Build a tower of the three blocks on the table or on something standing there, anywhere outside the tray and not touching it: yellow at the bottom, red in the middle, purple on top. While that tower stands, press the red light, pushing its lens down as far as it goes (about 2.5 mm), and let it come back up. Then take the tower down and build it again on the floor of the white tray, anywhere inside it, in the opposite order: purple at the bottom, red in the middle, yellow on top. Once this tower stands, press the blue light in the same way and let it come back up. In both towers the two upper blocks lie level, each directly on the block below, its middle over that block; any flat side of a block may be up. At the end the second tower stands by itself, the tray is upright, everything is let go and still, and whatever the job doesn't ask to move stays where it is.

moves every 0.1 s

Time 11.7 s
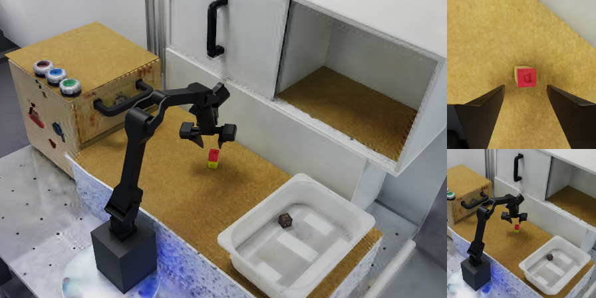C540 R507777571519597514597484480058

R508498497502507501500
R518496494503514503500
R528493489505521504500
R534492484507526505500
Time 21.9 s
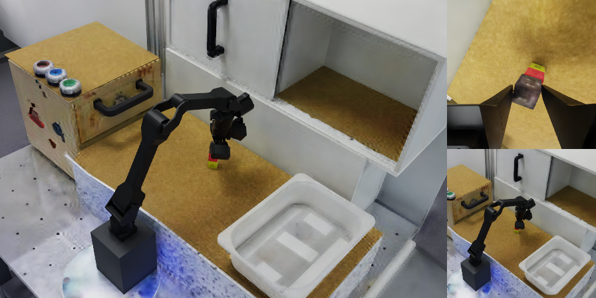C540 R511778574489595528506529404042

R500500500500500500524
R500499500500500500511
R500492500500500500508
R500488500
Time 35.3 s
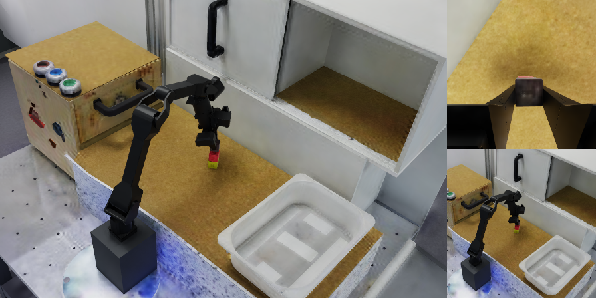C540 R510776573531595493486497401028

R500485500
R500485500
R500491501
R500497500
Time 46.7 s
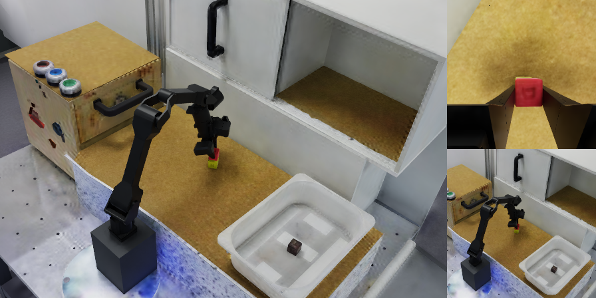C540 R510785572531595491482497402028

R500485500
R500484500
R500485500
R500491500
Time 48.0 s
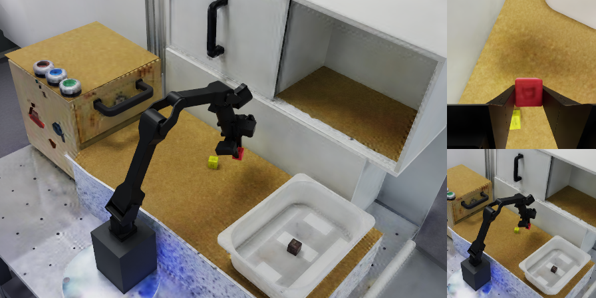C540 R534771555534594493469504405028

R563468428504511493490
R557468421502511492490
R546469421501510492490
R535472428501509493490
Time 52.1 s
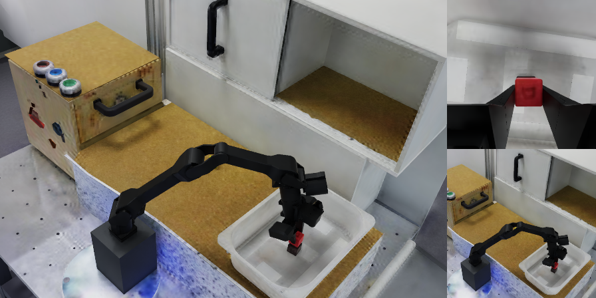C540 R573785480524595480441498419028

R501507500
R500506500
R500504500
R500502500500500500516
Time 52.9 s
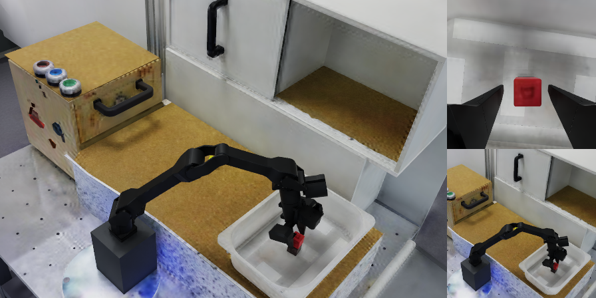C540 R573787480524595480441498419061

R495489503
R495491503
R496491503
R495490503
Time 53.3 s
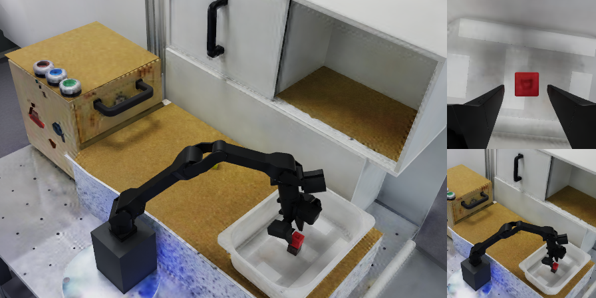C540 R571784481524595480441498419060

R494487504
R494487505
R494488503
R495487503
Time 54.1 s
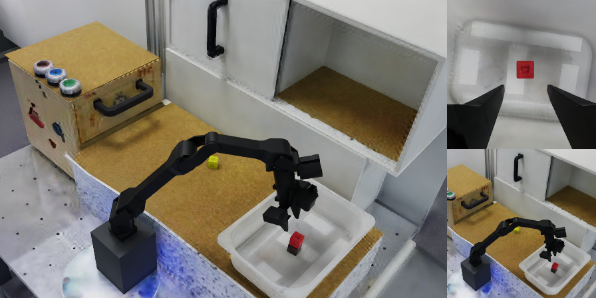C540 R567773485524595480441498419060

R495487504
R494488503
R494487505
R494487504
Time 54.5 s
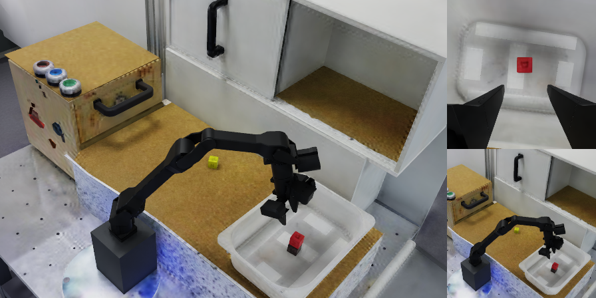C540 R565768486524595480441498419060

R495487503
R495487504
R494487504
R494487504
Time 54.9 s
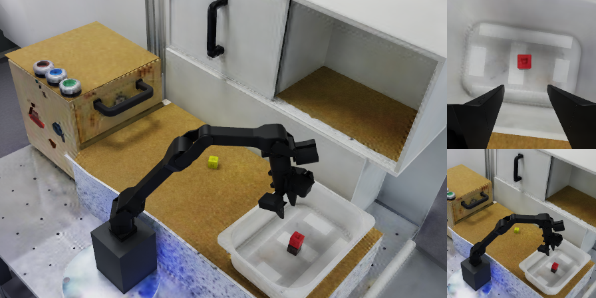C540 R563763488524595480441498419060

R494487504
R494488503
R497492503
R499496501
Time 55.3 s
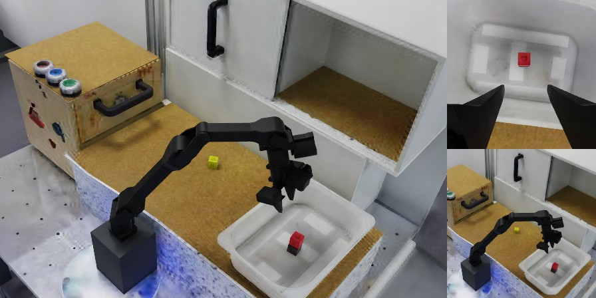C540 R561759489524595480441498419060

hold
hold
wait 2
R500502505
R499506520500498501500
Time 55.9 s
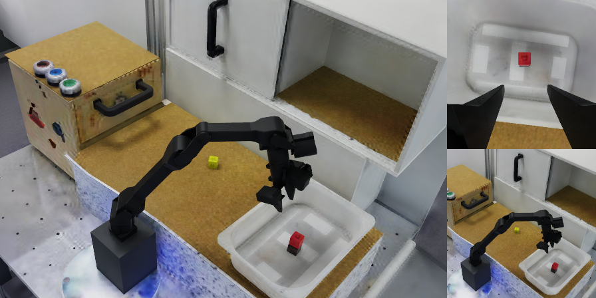C540 R561759491524595480442498419060

R496510543500495500500
R492515562499493500500
R485520577499491499500
R476522586499490499500
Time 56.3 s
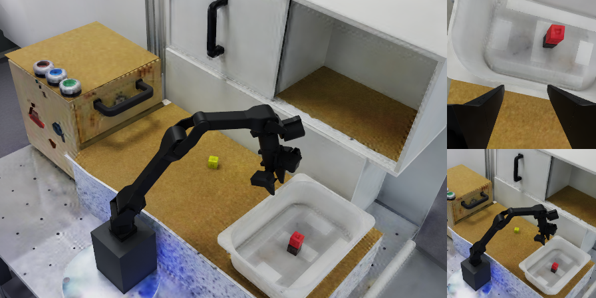C540 R558765512526595481449497414060

R465525590499489498500
R454526589499489498500
R445526584499489497500
R439525575499489497500
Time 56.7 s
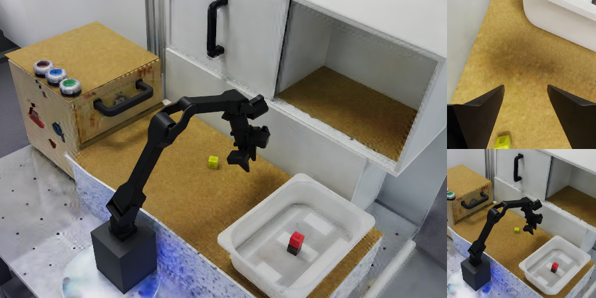C540 R540775547531594484463496407060

R437524563499489497500
R440521550500490497500
R448517537500492497500
R460512525500494498500
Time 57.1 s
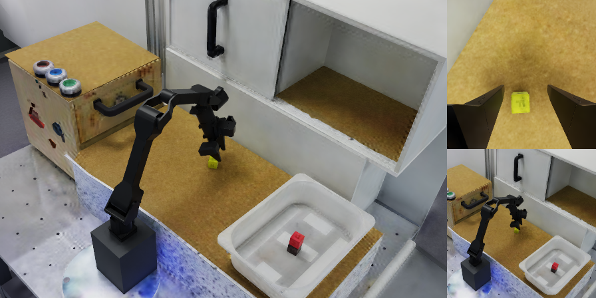C540 R517784569538592487477496403060

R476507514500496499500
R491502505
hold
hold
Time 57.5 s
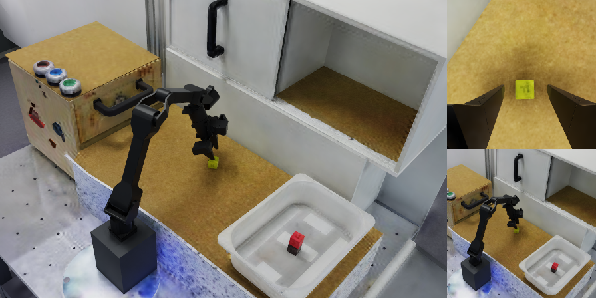C540 R511785572539591489479496402060

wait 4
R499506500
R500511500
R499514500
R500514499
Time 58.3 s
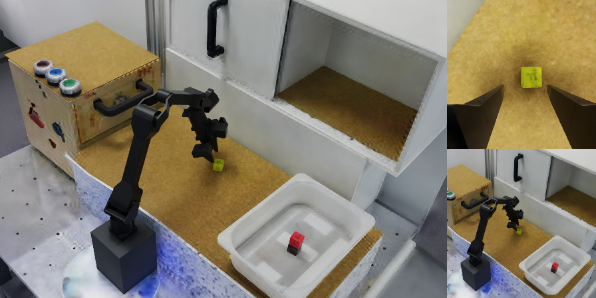C540 R511789572539591489479497402060

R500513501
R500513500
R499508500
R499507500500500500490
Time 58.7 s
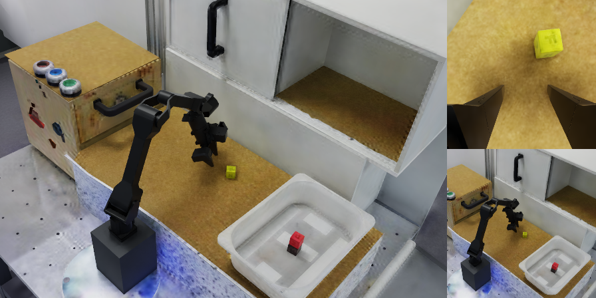C540 R511793572539591489479497402060

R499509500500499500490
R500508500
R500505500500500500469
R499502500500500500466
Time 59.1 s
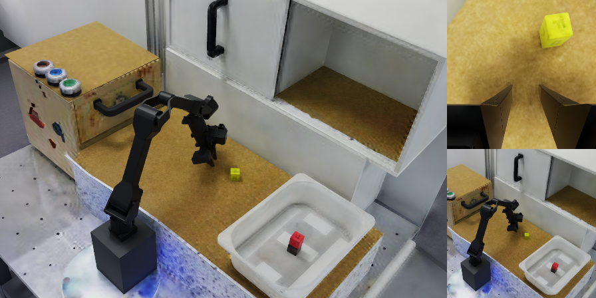C540 R511795572539591489480497402024

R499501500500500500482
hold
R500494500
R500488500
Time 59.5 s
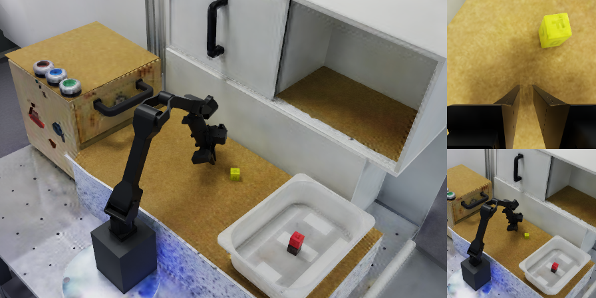C540 R510795572539591489480497402016

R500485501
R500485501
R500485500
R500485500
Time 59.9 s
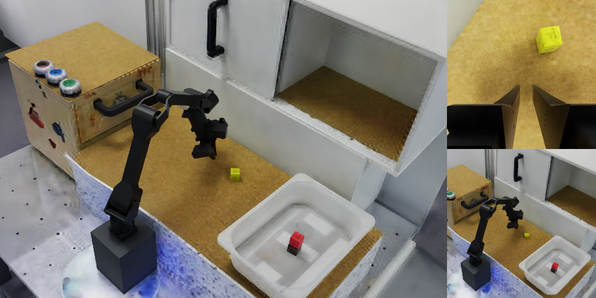C540 R511789572539591489480497402016

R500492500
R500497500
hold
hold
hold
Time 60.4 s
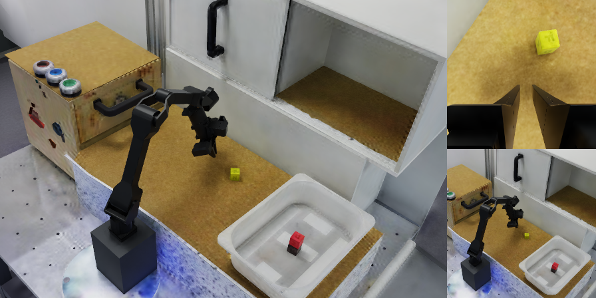C540 R511787572539591489480497402016

R503500496500499500512
R508499493500498499512
R510500491500497498515
R510499491500497498509
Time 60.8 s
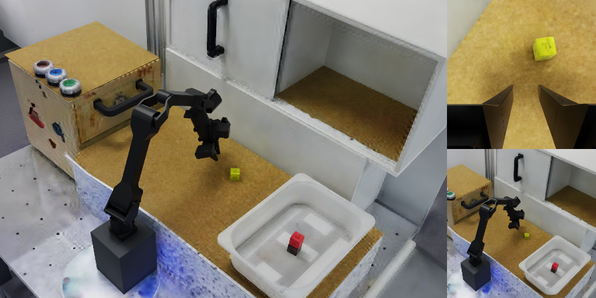C540 R514786570541591490483497402037

R510498491500497499516
R510499491500497499509
R510499491500497498516
R509499491499498498508
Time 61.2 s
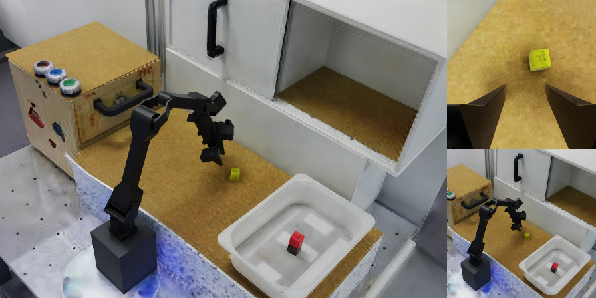C540 R518786566543590492487498401058

R506499495500499499505
R505499495500499500500
R506500494500498500500
R506499494500498499500
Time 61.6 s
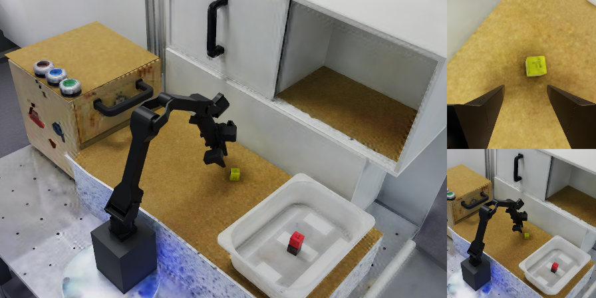C540 R520786564544590493489498401059

R506500495500498499500
R505500495
R505499495500498499500
R504499496
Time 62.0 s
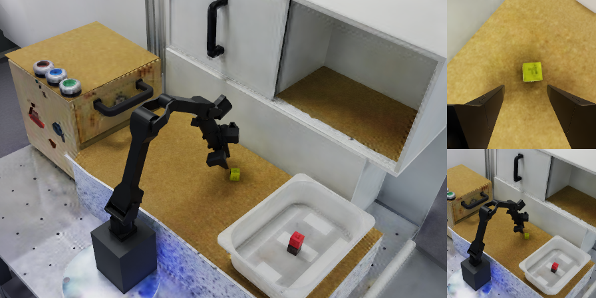C540 R522785562545589494490498401059

R504500497
R504500496500499500500
R504500496
R503500497500499499500
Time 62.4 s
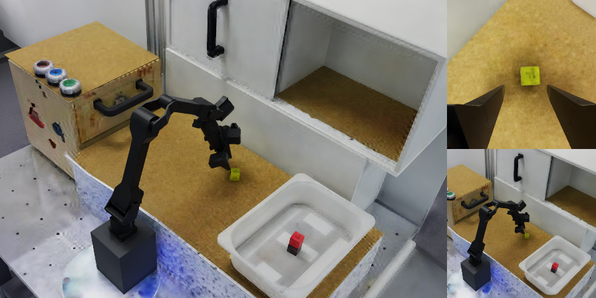C540 R524785561545589494492498400059

R503499498
R503500497499499499500
R503499497
R503500497
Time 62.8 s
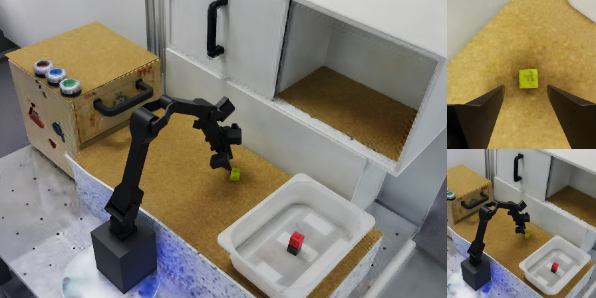C540 R525785560547588494493497400059

R503500497500499500500
R503500497
R503500497500498500500
R503499497
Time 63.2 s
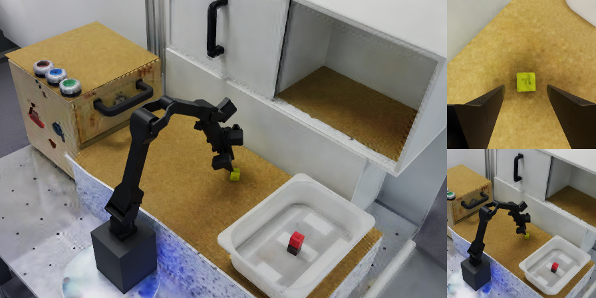C540 R526785559547588495494497400059

R502501497
R501500500
hold
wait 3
R501505500
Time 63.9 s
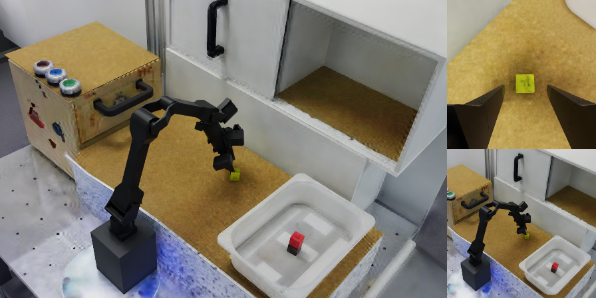C540 R527785558547588496496497400059

R503510499500499499500
R503513499
R504514499
R504514499
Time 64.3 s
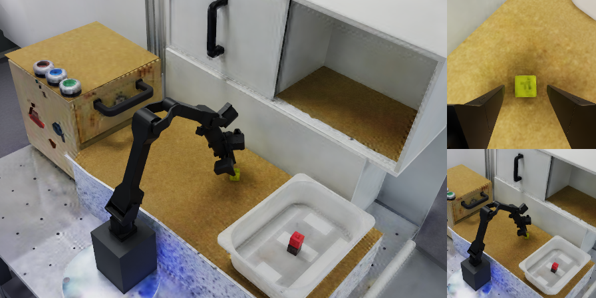C540 R528790558548588496496498400059

R503514500
R501509501
R502508500500499501491
R503509500500499501491
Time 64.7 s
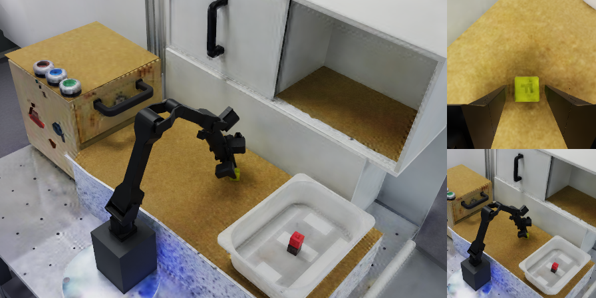C540 R529793558547588496497498400052

R502509500
R501505499500500500471
R500502499500500500466
R499501500500500500482
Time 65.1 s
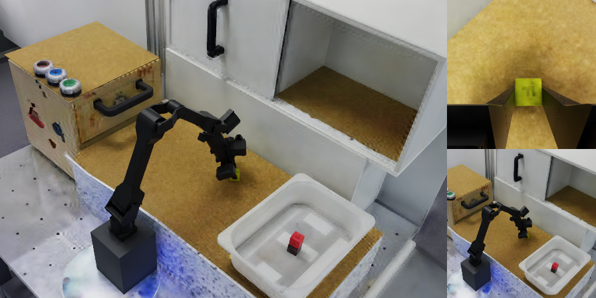C540 R529795558547588497497498400028

R500500500500500500490
R500495499500500500490
R500489499500500500490
R501485501
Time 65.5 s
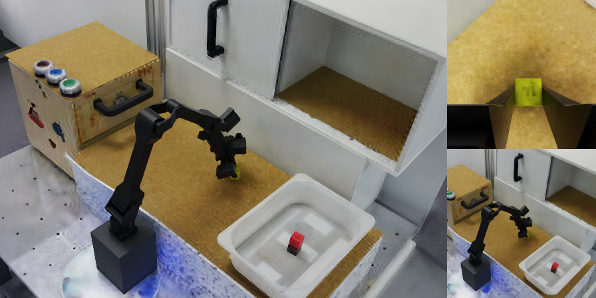C540 R529793558547588497497498400028

R500485501
R500485500
R500485500
R500491500
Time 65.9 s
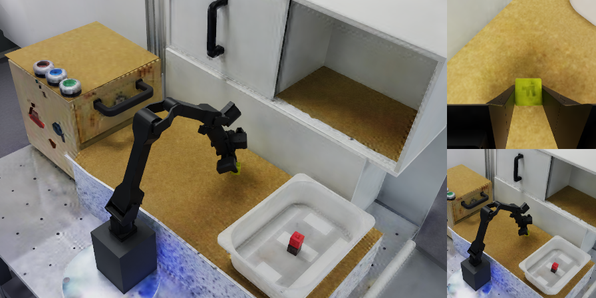C540 R529788558547588497497498400028

R500497500
hold
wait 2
R508494495501503499490
R530478476503509497490
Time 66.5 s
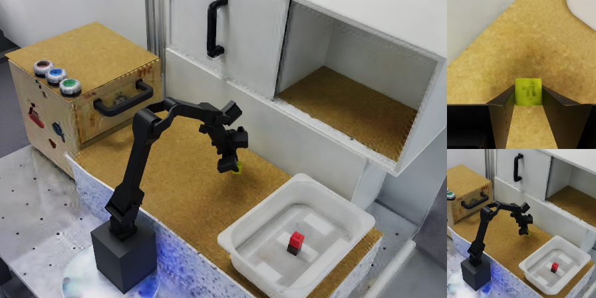C540 R532785556548588496494499400028

R552458450504516494490
R562443428505520492490
R557439417505521491490
R543446421504518492490
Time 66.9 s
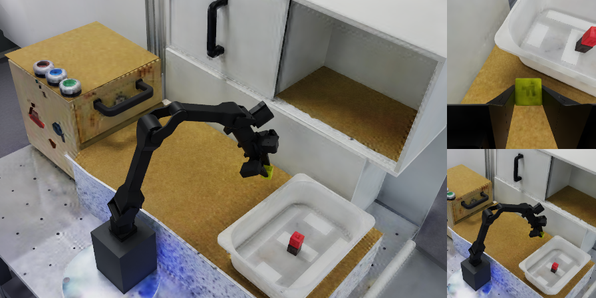C540 R555764528555583488468507405028

R524464446502512494490
R509486477501505498490
R501497497
hold
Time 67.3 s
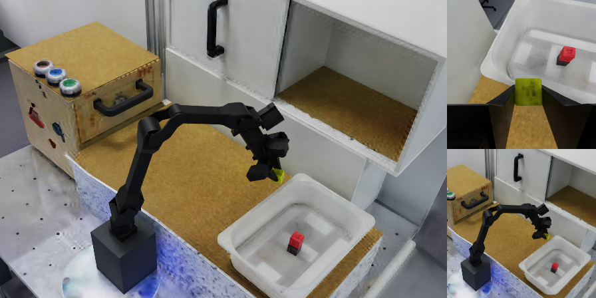C540 R559758519556581485462510408028

hold
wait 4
R506509481498504503490
R518528438497514509490
R521544401496522515490
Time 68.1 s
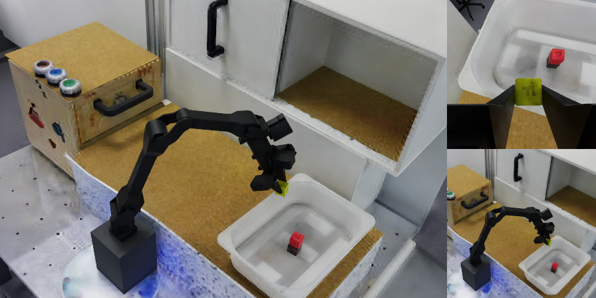C540 R563765503548585477450504413028

R512539411497519513490
R503519458499508507490
R501504493
hold
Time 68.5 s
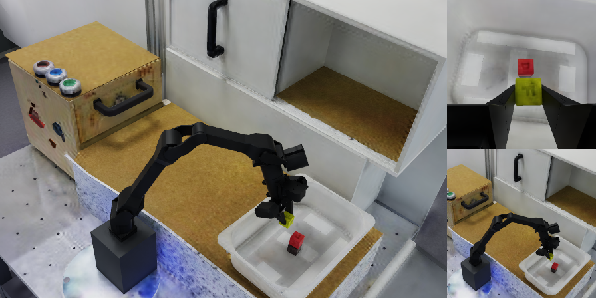C540 R565772487536588471440498420028

hold
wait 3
R503500497
R507501494
R509502492
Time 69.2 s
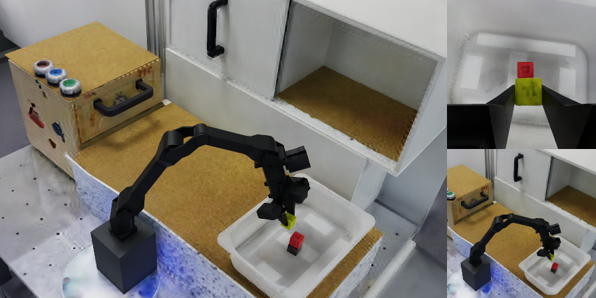C540 R566772485536588470440498420028

R510502492
R509503493
R509503493
R509504493
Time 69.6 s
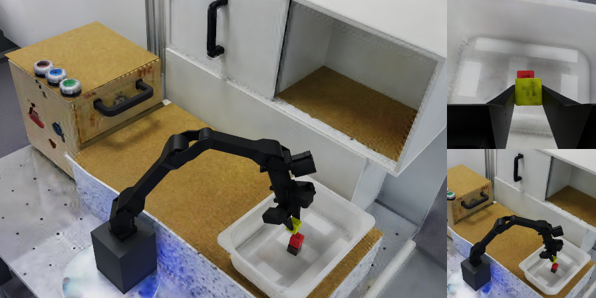C540 R570774483536588471440498420028

R509504493
R508506494
R507507494
R504507497
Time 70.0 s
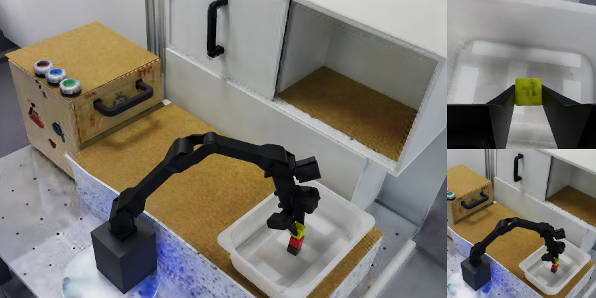C540 R573776480536588471440498420028

R502506499
R500506500
R500505501
R499504500500500500516
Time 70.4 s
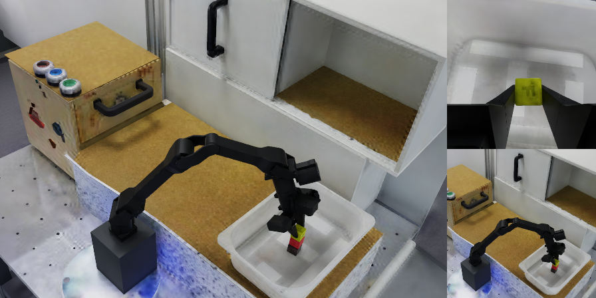C540 R573778480537588471440498420029

R500501500500500500516
R500501500500500500528
R500499500500500500514
R496494502500500500508
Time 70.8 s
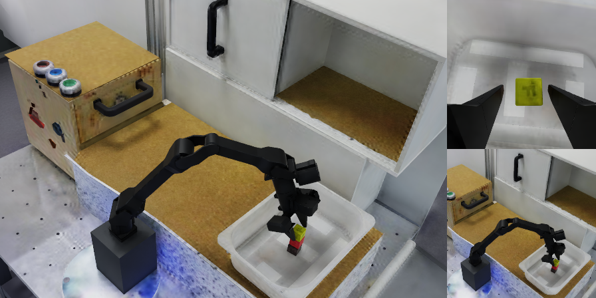C540 R573778480537588471440498420062

R494490505
R495492504
R495493504
R493492504
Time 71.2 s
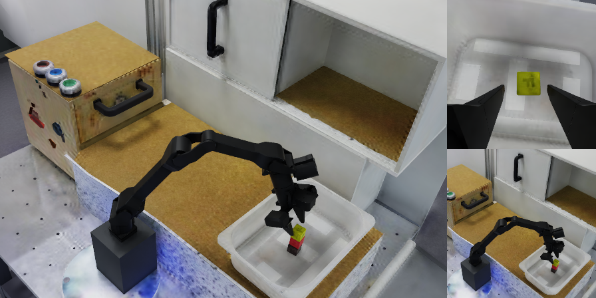C540 R571775482537588471441498419060

R492489504
R492489505
R493489505
R493490505
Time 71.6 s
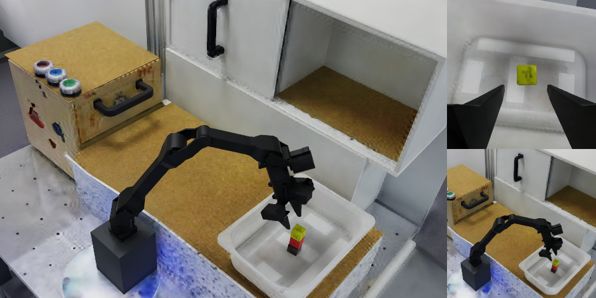C540 R568770484537588471441498419060

R492490505
R493488505
R492489505
R493490505
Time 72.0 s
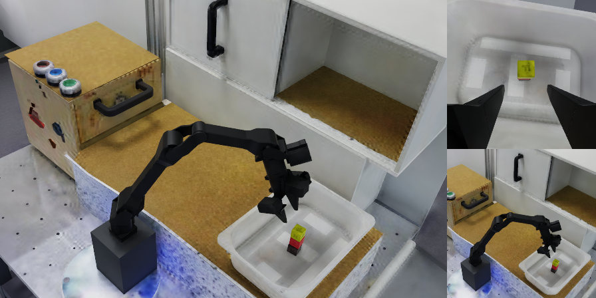C540 R565766486537588470441498419060

R493490505
R493490504
R493489505
R492489505
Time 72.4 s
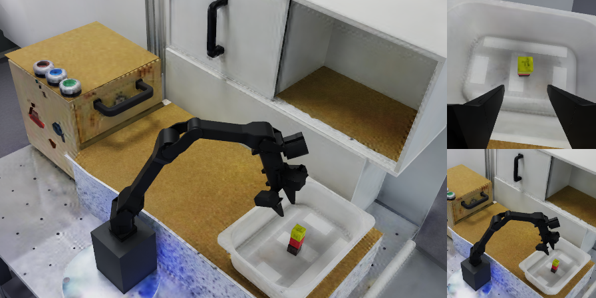C540 R563762488537588470441498419060

R495493503
R498498501
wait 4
R501500503500499500500
R501499512500496500500
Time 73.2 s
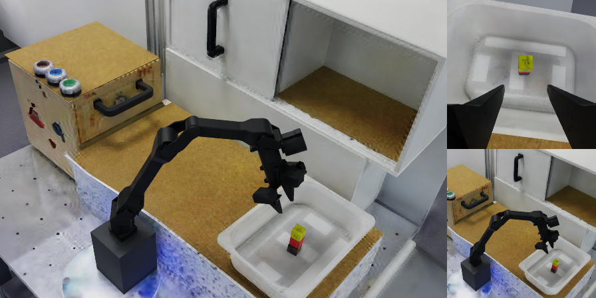C540 R562760489537588470441498419060

R501497525500492499500
R501495541501488499500
R499494553501484499500
R496492565501480498500
